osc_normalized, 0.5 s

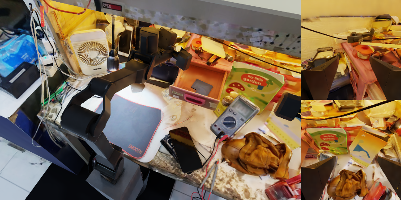R 348 -225 280, 77 1 -63, 2 -100 1, 86. L 474 201 250, 94 -29 -17, -30 -95 0, 62. Camera -95 4 720, 50 30 -81, 49 -87 -2

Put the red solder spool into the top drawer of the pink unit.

[0.000, 0.000, 0.000, 0.000, 0.000, 0.000, -0.99, 0.116, -0.151, -0.005, -0.024, -0.022, -0.099, -0.44]
